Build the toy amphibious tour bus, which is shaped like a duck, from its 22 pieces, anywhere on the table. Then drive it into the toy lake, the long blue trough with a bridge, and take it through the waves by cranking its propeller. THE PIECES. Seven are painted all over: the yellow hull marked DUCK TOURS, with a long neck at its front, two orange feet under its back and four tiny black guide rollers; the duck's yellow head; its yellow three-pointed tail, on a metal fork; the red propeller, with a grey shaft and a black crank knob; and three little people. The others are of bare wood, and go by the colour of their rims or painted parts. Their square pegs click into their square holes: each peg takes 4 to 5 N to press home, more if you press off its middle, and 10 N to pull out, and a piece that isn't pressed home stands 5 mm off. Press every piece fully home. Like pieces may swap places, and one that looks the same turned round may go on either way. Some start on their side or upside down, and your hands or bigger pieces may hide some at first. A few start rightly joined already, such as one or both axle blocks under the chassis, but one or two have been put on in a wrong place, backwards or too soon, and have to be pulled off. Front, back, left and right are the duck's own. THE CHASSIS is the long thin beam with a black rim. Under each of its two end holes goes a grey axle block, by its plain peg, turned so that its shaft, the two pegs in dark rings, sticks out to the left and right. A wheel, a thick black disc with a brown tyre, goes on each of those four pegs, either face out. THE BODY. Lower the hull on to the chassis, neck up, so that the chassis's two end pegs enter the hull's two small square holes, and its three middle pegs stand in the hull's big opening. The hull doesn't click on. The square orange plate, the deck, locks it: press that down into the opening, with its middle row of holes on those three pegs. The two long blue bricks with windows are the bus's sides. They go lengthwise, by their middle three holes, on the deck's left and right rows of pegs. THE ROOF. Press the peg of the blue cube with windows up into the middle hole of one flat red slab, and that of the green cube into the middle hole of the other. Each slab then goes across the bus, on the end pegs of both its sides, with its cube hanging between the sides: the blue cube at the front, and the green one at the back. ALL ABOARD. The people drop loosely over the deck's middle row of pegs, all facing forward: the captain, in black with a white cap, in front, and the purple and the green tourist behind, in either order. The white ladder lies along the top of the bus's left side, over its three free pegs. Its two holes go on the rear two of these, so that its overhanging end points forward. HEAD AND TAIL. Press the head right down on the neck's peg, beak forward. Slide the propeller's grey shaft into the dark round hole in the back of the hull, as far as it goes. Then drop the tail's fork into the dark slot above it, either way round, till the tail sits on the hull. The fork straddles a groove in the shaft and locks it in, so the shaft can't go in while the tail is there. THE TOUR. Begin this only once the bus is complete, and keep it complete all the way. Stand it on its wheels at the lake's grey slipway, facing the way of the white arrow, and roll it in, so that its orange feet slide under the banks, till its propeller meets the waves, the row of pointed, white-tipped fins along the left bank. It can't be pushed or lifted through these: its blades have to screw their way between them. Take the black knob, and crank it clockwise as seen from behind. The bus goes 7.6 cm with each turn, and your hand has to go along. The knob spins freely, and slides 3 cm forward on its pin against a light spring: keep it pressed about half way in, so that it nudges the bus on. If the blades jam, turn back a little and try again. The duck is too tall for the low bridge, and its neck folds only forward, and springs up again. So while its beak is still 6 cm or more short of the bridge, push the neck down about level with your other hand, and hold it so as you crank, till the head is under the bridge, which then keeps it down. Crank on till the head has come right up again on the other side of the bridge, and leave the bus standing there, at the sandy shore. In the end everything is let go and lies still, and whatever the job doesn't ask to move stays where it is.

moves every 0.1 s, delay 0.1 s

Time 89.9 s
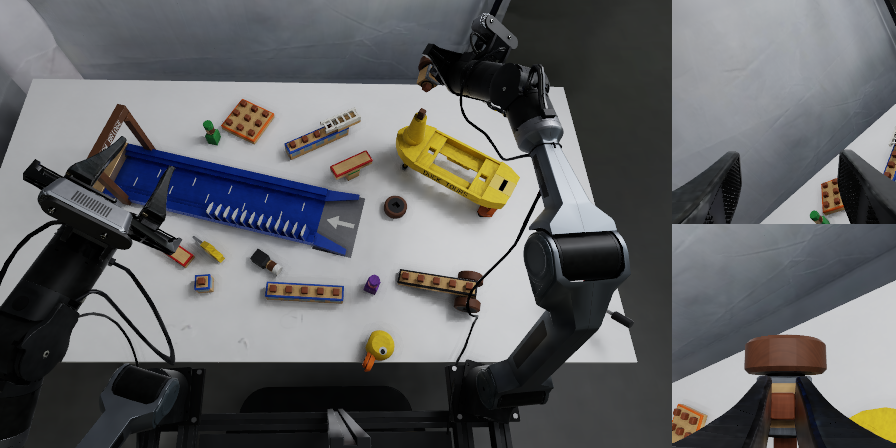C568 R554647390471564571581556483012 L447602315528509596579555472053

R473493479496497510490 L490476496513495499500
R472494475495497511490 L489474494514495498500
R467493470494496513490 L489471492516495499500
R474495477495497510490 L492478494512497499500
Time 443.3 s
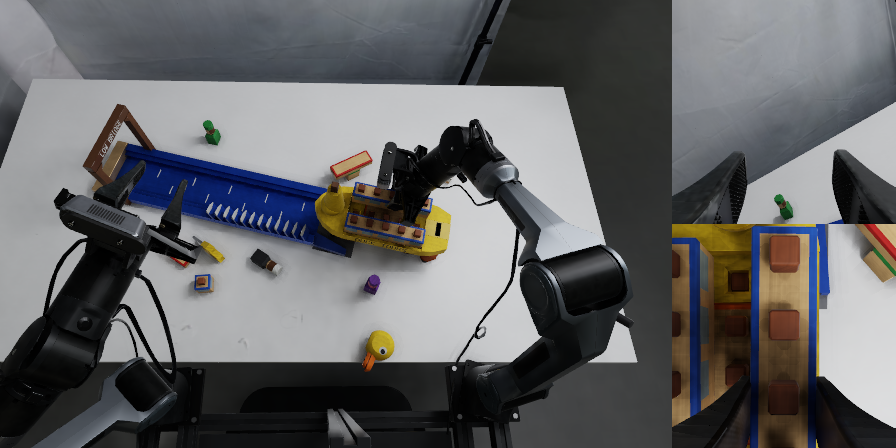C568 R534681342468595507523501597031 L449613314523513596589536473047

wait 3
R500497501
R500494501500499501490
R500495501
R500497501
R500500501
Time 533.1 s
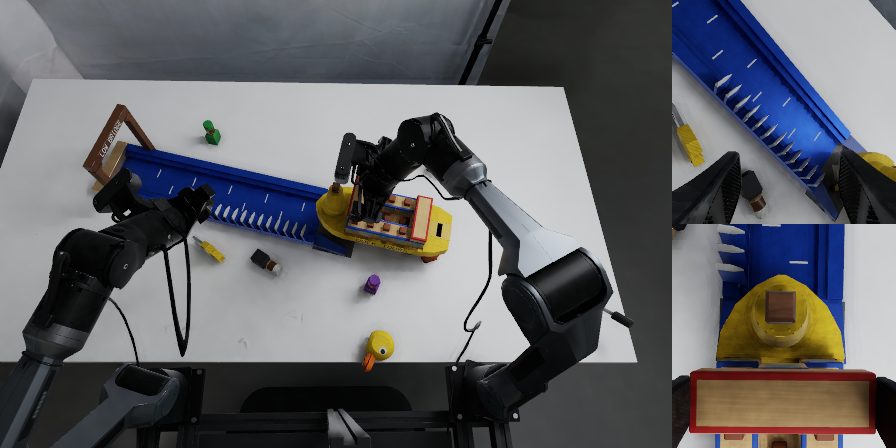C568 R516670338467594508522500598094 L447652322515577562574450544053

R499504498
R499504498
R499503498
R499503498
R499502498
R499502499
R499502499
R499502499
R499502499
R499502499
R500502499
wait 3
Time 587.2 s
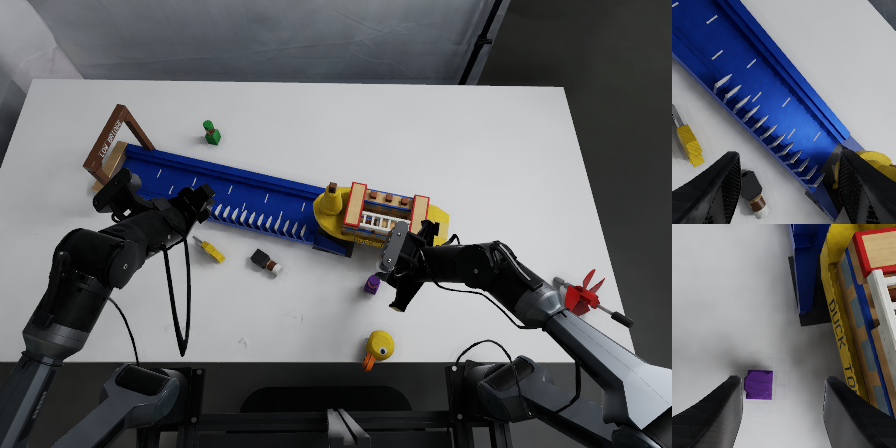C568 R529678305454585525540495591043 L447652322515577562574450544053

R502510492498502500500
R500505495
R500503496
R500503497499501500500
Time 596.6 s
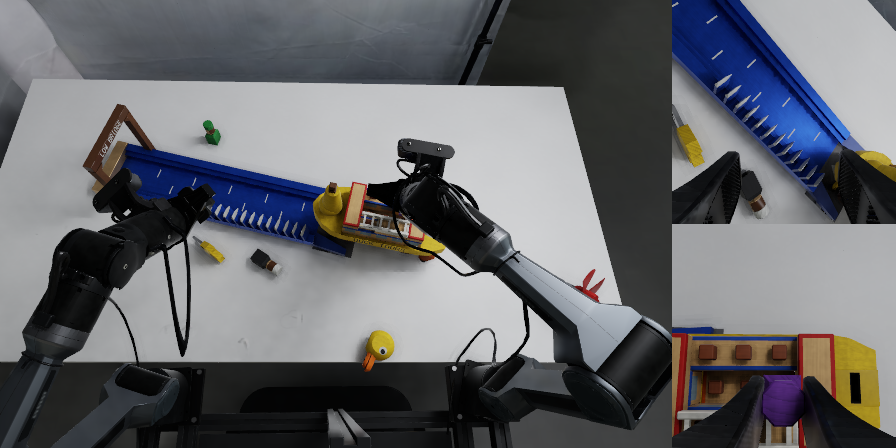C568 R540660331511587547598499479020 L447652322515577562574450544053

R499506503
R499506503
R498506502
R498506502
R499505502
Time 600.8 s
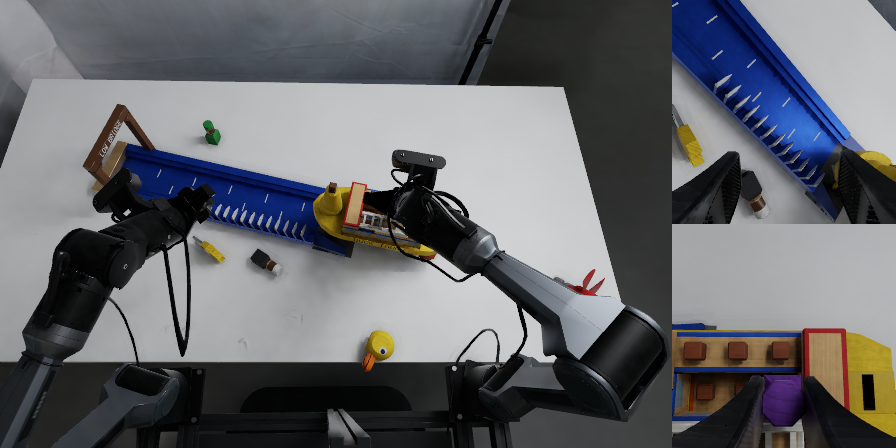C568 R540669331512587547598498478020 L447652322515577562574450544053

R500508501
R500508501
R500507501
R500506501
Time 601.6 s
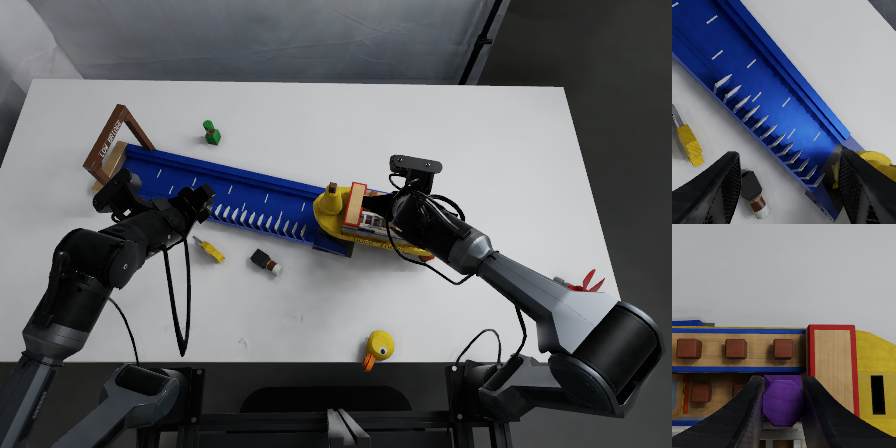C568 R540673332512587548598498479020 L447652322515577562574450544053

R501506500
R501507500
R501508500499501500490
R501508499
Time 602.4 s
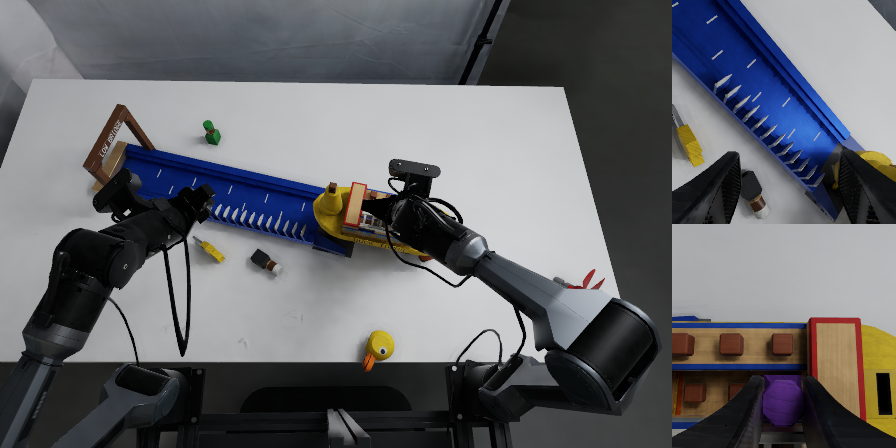C568 R540676331512587547598498478020 L447652322515577562574450544053

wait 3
R501500500 L501491508502502501500
R501499501 L503483515505503502500
L504477526506505504500
R500498501 L504477533507506505500
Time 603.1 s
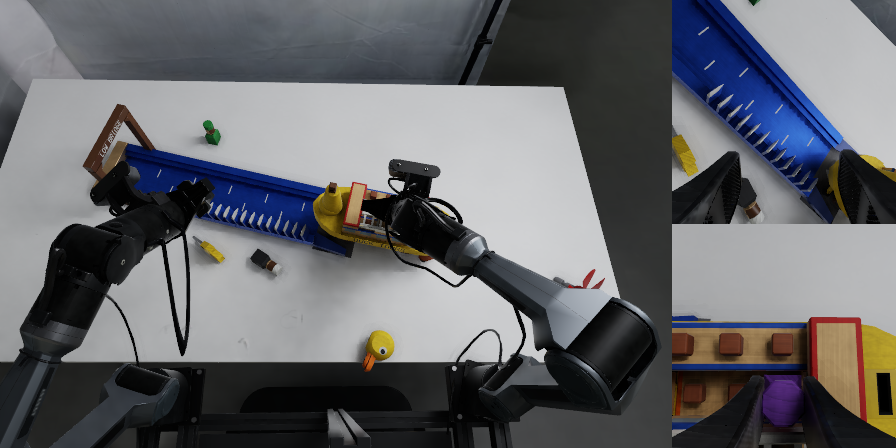C568 R540676331512587547598498478020 L447648324515575564576449541053

R500498501 L504479534507507506500
R500498501500500500524 L503484537506508507500
R500498501500500500524 L503487541506509508500
R500498501500500500518 L502489545506509509500
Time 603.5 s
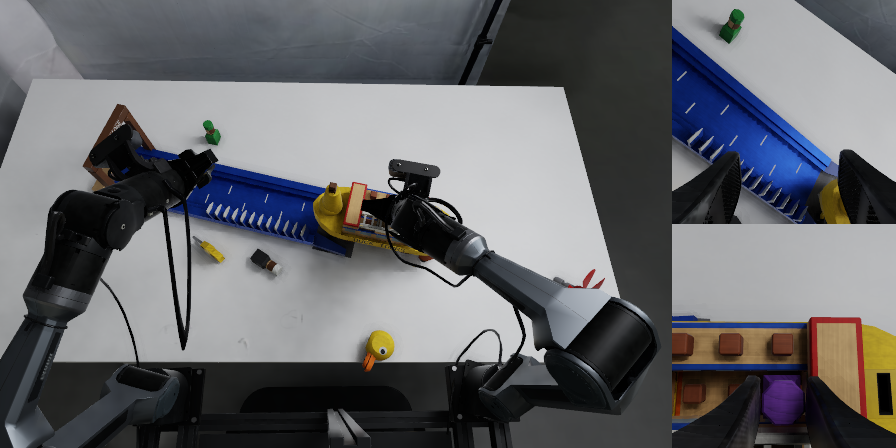C568 R540676331512587547598498478032 L448641335515571568582453531053

R500498501 L502493531504506506500
R500495499 L500498531503506506496
R499492497 L499501536503507508500
R498490495 L498503544503509510500
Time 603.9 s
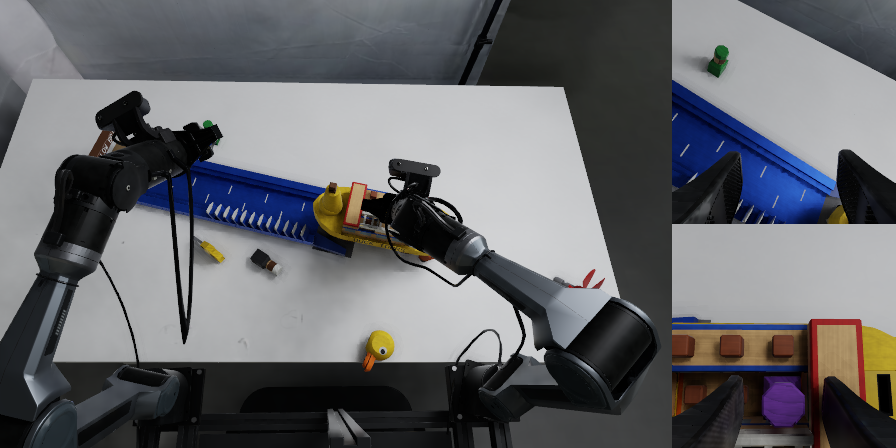C568 R540676332512587547598498478042 L447639347515570570588459523051

R498491495 L499503532503506507500
R498488493 L497507531502506507500
R498485490 L495511534501507507500
R497482488 L494515540501508509500
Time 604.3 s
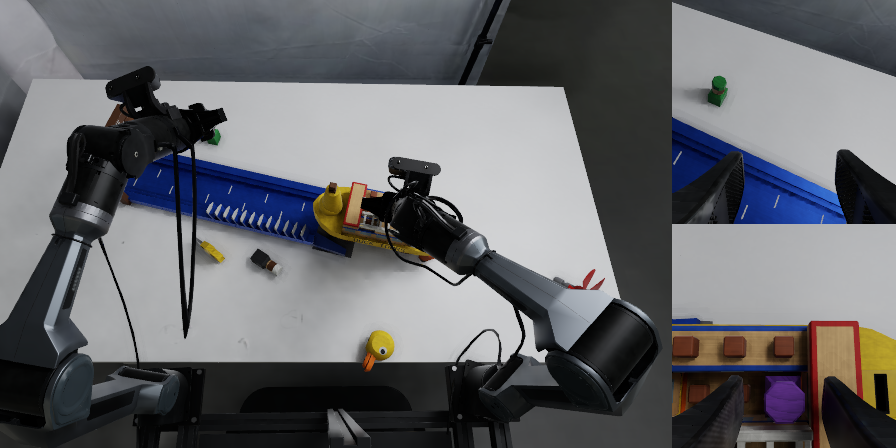C568 R539674331512587547598498478042 L446641358514570570593467515050

R498486490 L496512529501506507500
R498486490 L496515527501506506500
R498486490 L494519529500506507500
R498483489 L491523534500507508500
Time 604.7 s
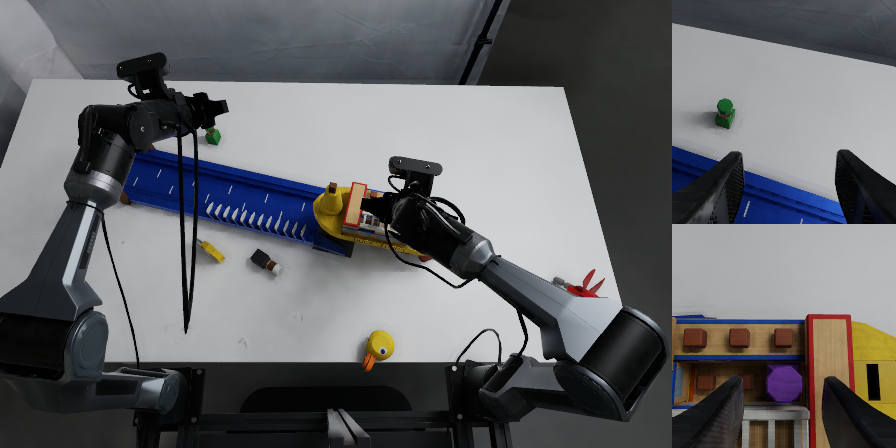C568 R539670329513587547598498478042 L444647367513571569597476507050

R498487491 L494518525500505506500
R499489492 L493521523499505505500
R499491493 L492524524499506506500
R499490492 L490530527499507507500
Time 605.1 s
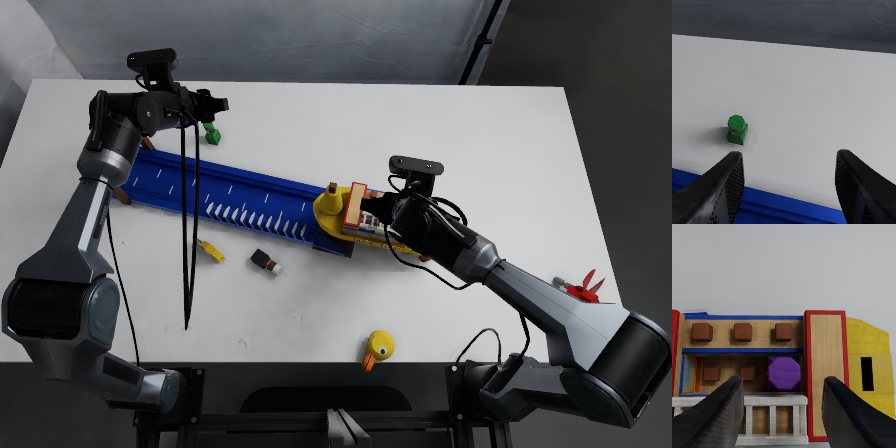C568 R539667328513587547598498478042 L441654376512574567599483501050

R498492493 L493523520499505505500
R499494494 L493525518499505505500
R499495495 L492528518498505505500
R499495496 L489534520497506506500
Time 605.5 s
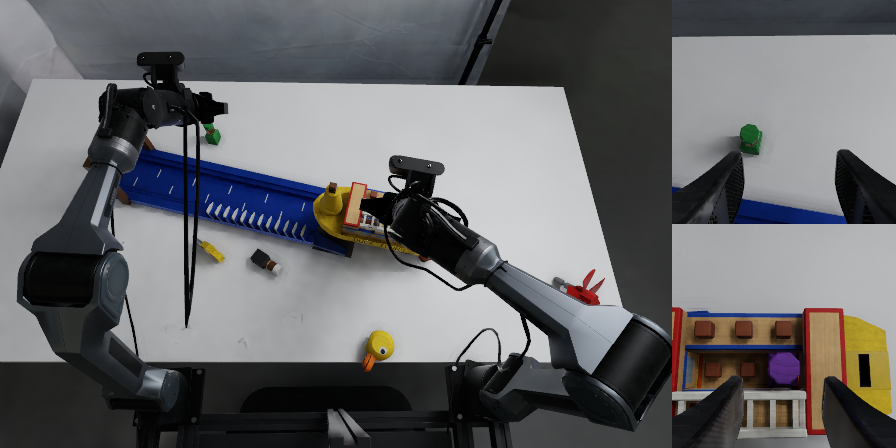C568 R538666327513587547598498478042 L438664382511576564599490495050

R499496496 L492526515498504504500
R499496496 L492528512498504503500
R499496496 L492531512497505503500
R499496495 L490536513497505504500
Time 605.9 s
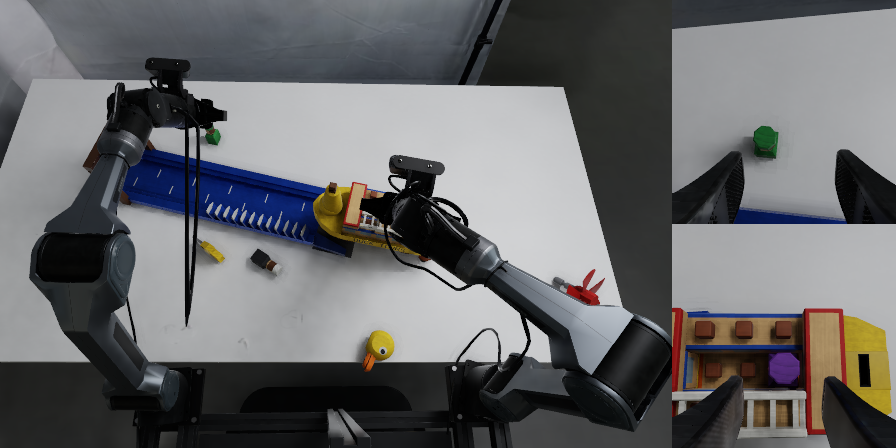C568 R538666327513587547598498478042 L435674386510579560599495489050

R499496495 L492528509497504503500
R499496496 L494525506497503502500
R499496496 L496522504497503502500
R500496496 L496522503497502501500
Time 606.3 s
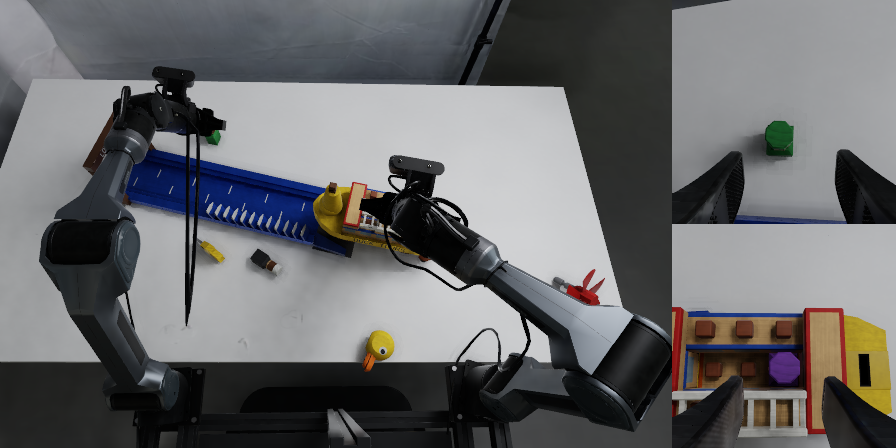C568 R538666327513587547598498478042 L432684387510583555599498484050

R500496496 L496521502497502501500
R500496496 L496517503
R500496496 L498511503
R500496496 L499509502499500500500
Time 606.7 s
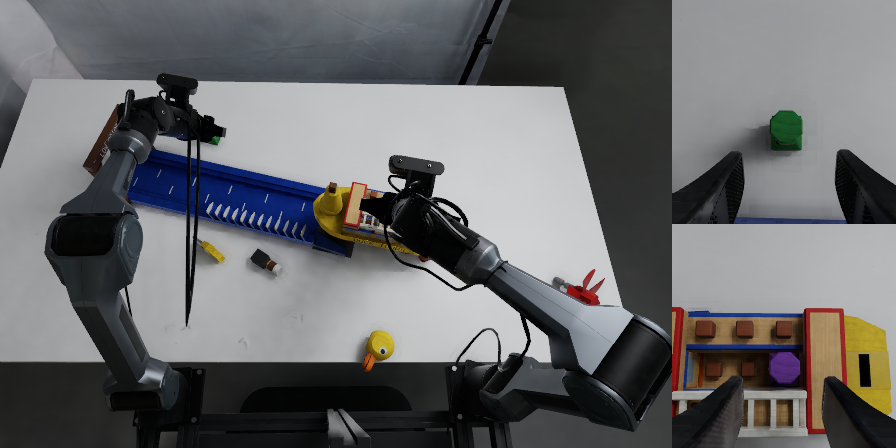C568 R538665327513587547598498478042 L431690388510585552598500482050

R499497496 L499509500
R499498497 L499510499498501500500
L498511499
L498513499
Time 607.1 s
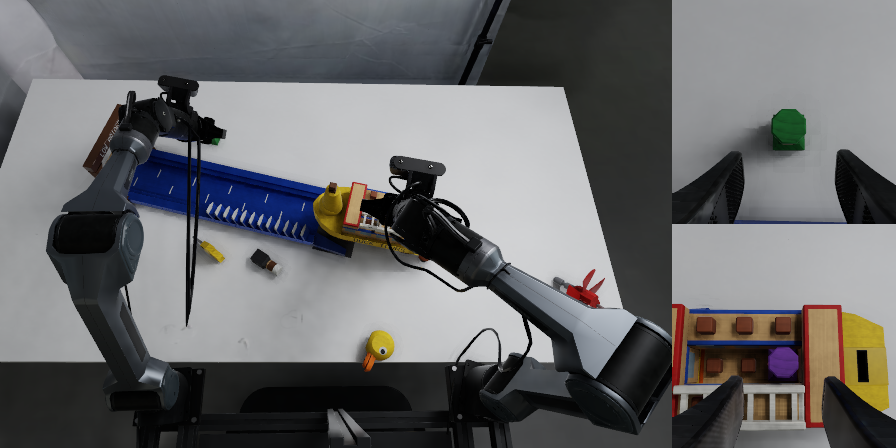C568 R538665326512587547598498478042 L430692388510585552598500481050

L499512498498500500500
L500509498
L501507498
L500506499
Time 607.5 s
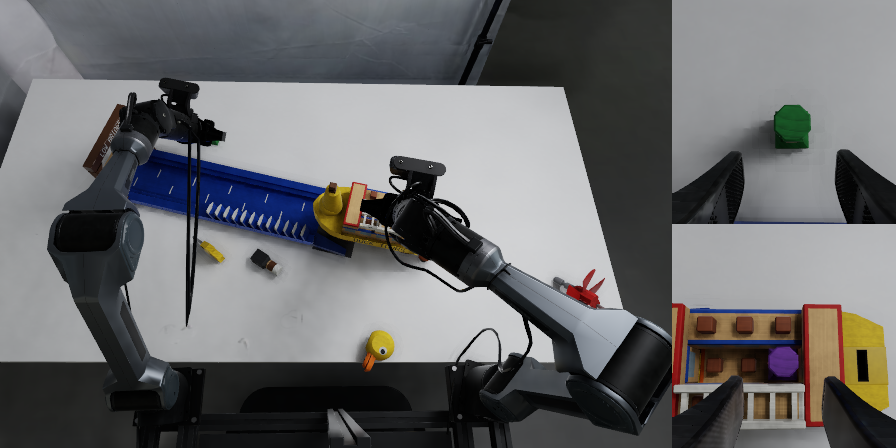C568 R538665326512587547598498478042 L430694388510585551598500480050

L500506499
L500506498
L501505499
L500504499
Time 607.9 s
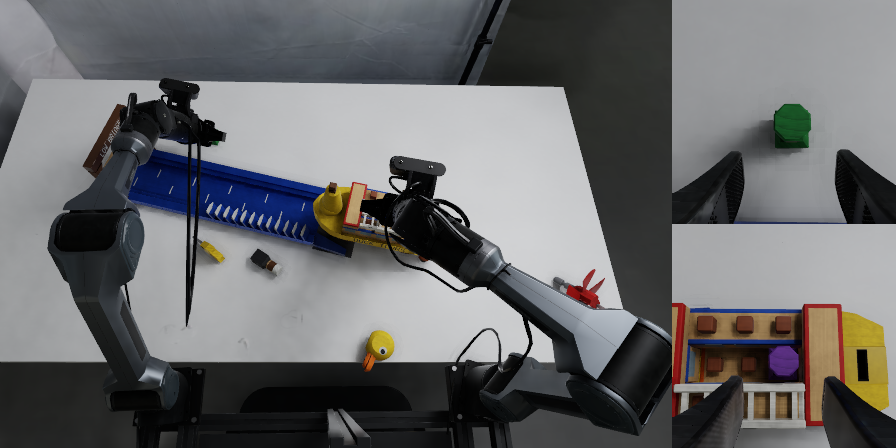C568 R538665326512587547598498478042 L430694388510586551598500480050

L500505499
L500504499
L501504499
L501504499
L500504499
L500504499
L500504499
L500504499
L500504499
L500504499
L501504499
L501503499
L500502499
hold
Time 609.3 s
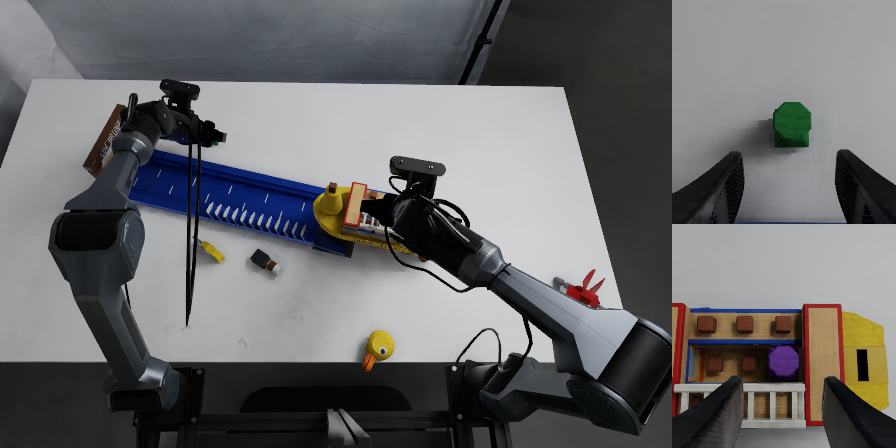C568 R538665326512587547598498478042 L430695387510586550598500480050

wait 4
L502505502
L503509505
L504515509
L504518513
L505516515
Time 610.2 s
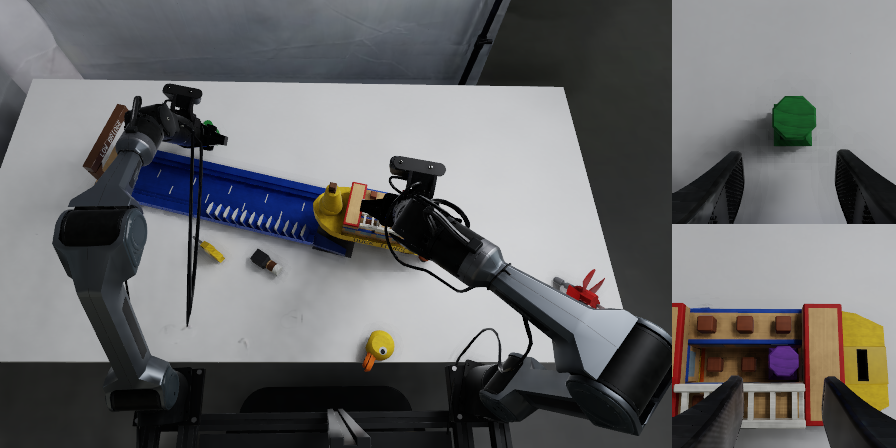C568 R538665326512587547598498478042 L430700388510587548598500481050

L506513514
L507509513
L507505511
L506502510
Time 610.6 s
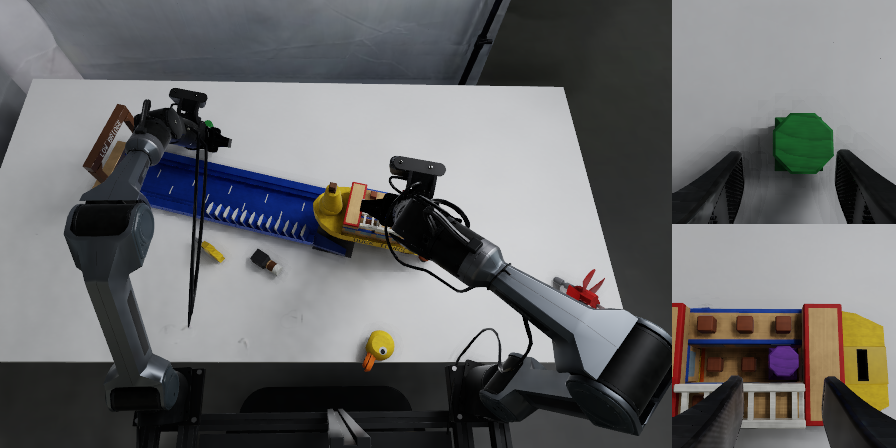C568 R538665326512587547598498478042 L430706391509587548598500481050

L505500508
L505497506
L505496505
L505495505
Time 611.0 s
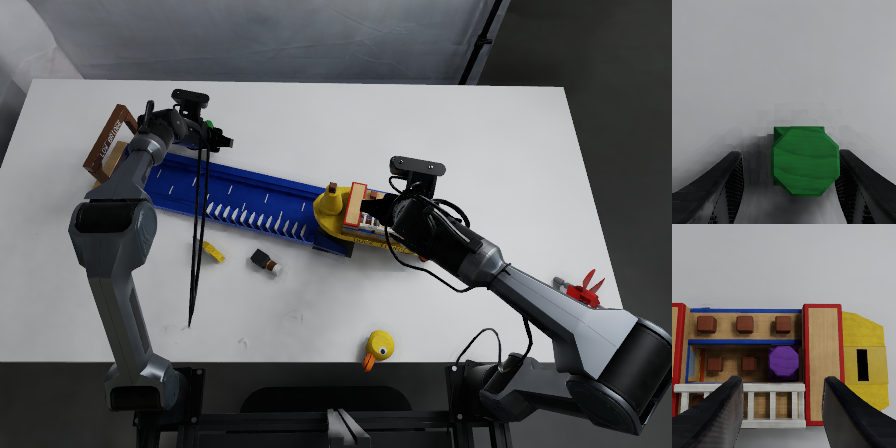C568 R538665326512587547598498478042 L430708392509587548598500481050

L505495505
L505495504
L505495504
L504495504502500499460
L504495504502500499460
L504495504502500499465
L504495504502500500477
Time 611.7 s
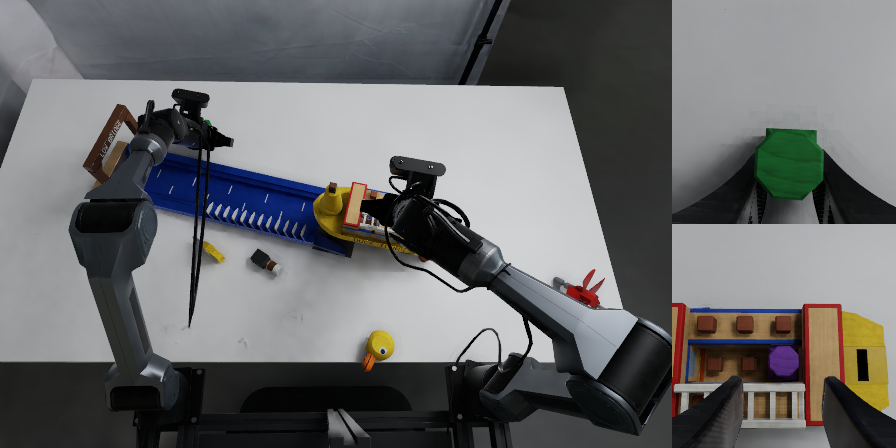C568 R538665326512587547598498478042 L430708392510587549598500481024

L504495504502500500477
L504495504502500499477
L504491503
L504485503
L504477503
L504468502
L503468501
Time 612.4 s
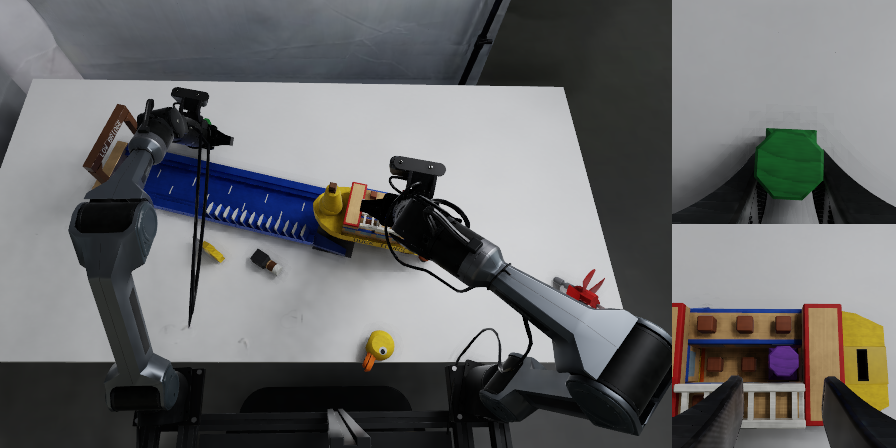C568 R538665326512587547598498478042 L431706393510587549598499482024

L503472501
L502480501
L502486501
L502489501
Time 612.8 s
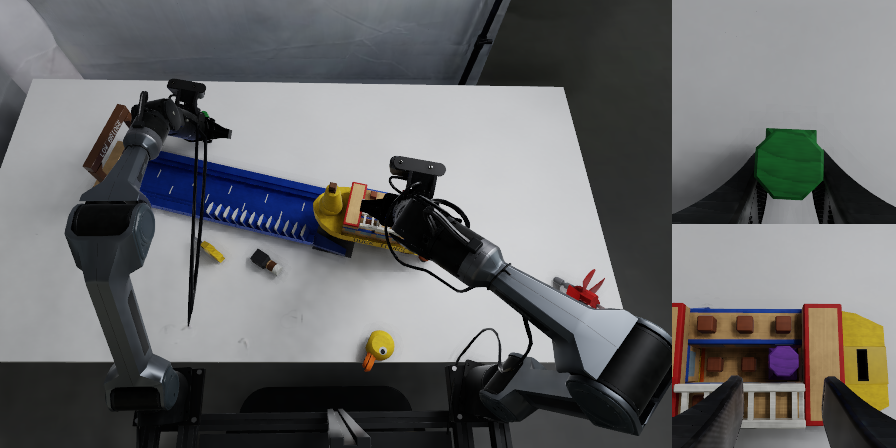C568 R538665326512587547598498478042 L431701393510586549598498482024

L502489501
L502489501
L502489501
L502489501
L502489501
L502489501
L502490501
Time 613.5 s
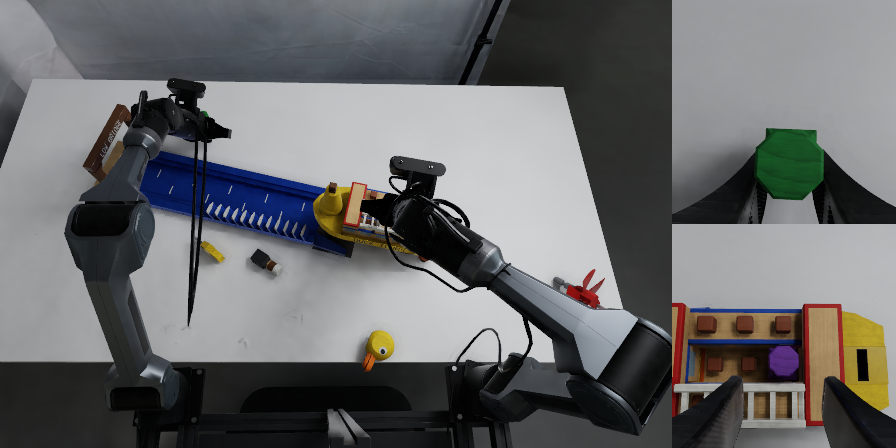C568 R538665326512587547598498478042 L431700393510586549598499482024

L502494501
L502497500
hold
hold
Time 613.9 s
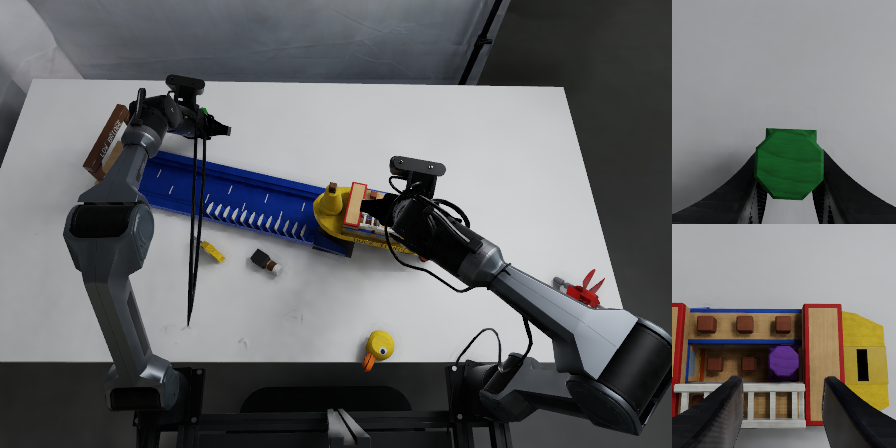C568 R538665326512587547598498478042 L431698393510586550598499482024

hold
L512501501500502501490
L523502501499504501490
L536502502499506500490
L542504501499507500490
L540507500498506500490
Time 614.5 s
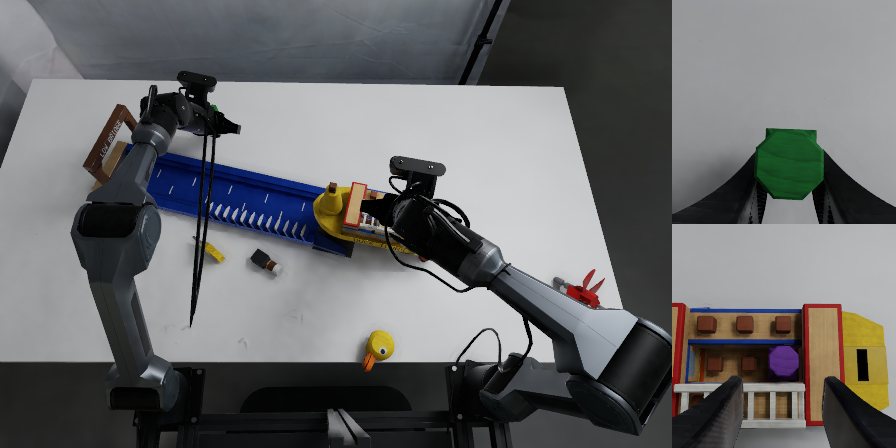C568 R538665326512587547598498478042 L437696394511585551598500478024

L540509498498506500490
L540509497498506501490
L542508497499507501490
L529508498499504500490
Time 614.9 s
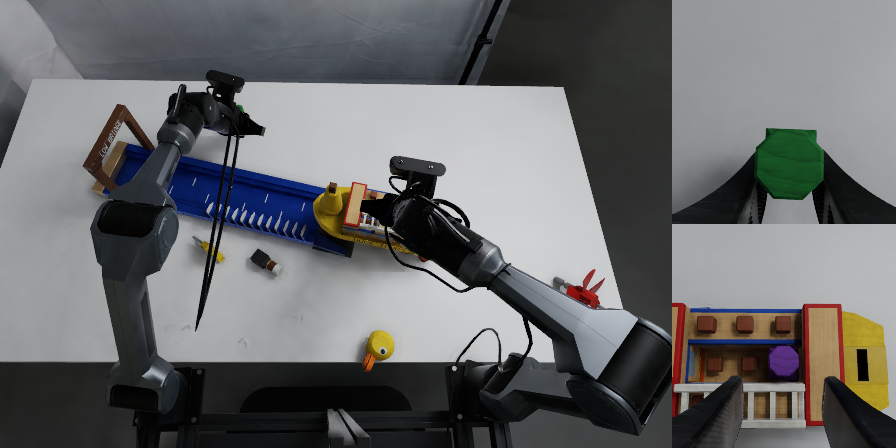C568 R538665326512587547598498478042 L453696394516586549595500470024

L529508497498504500490
L532508495498505501490
L539508494498506501490
L529508495499505501490
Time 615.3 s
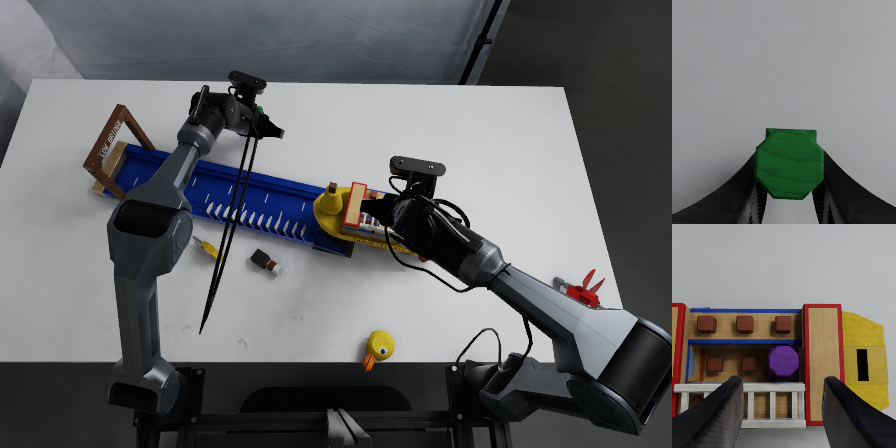C568 R538665326512587547598498478042 L464696393518586548593500464024

L530509493499504500490
L531508492499504500490
L538508492499505501490
L529507494499504501490
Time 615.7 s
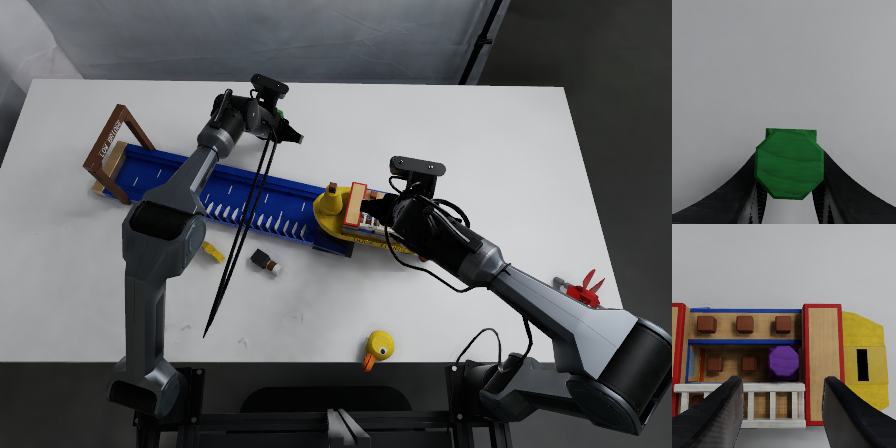C568 R538665326512587547598498478042 L475696391521586547591500459024

L530508492499505501490
L531508490498505501490
L537509488498506501490
L527509490498504501490
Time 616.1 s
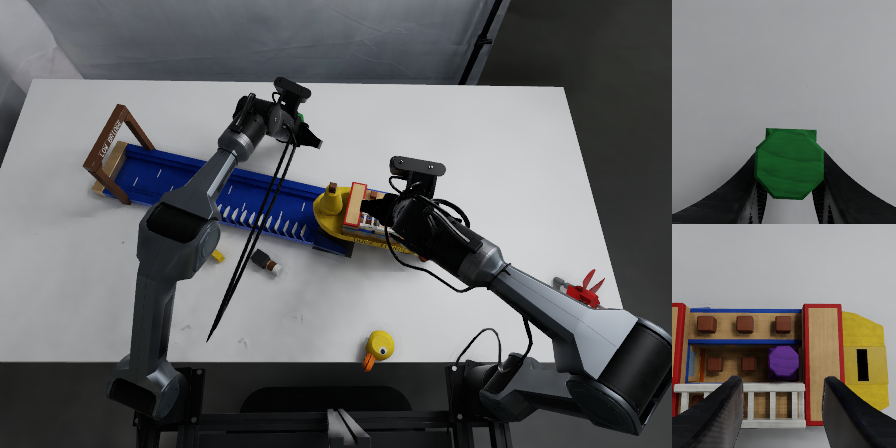C568 R538665326512587547598498478042 L486696389523586546588501453024

L528509488499504501490
L527509489499504501490
L528509489499504501490
L525508490499504500490
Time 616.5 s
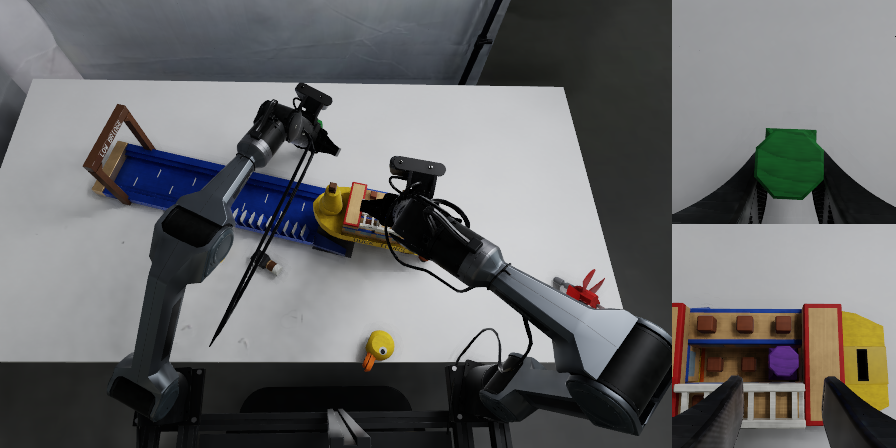C568 R538665326512587547598498478042 L496697385525586544586501449024

L519511491
L514513493499502501490
L511514495
L510514497
